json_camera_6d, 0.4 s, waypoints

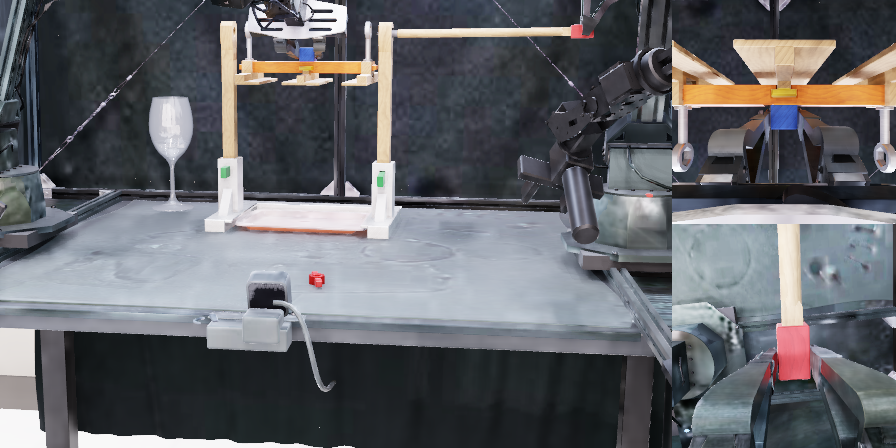R 385 -303 1528, -34 91 23, 18 -17 97, 19. L -47 -277 1603, 13 26 96, -99 -3 15, 24. Camera 321, 1 -98 -19
{"right": {"position": [0.385, -0.303, 1.528], "rotation": [-0.923, -0.369, 0.110, 0.184, -0.172, 0.968], "gripper": 0.019}, "left": {"position": [-0.047, -0.277, 1.603], "rotation": [-0.067, 0.965, -0.254, -0.989, -0.029, 0.147], "gripper": 0.024}}

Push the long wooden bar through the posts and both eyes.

{"right": {"position": [0.379, -0.305, 1.530], "rotation": [-0.924, -0.368, 0.106, 0.184, -0.183, 0.966], "gripper": 0.000}, "left": {"position": [-0.046, -0.276, 1.604], "rotation": [-0.074, 0.964, -0.255, -0.988, -0.037, 0.147], "gripper": 0.000}}
